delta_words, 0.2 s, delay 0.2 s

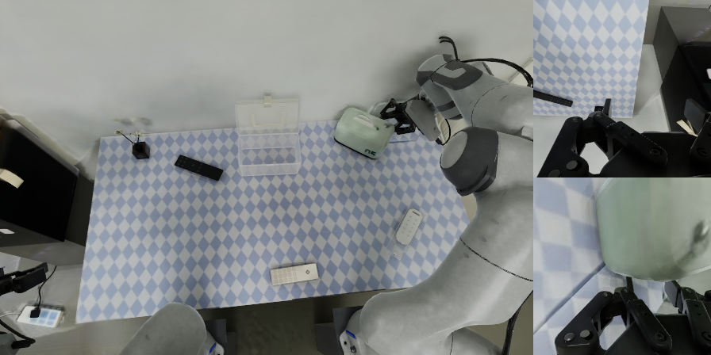R 410 916 618, -55 83 4, -69 -48 54, 44. L -523 683 92, -6 87 48, -99 0 -12, 88. Camera 950, 0 91 41, 100 0 0

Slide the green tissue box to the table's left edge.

R left 29 up 3 away 11 tipaway 6 ccw 1 tipleft 7 close 11 L right 0 tipaway 0
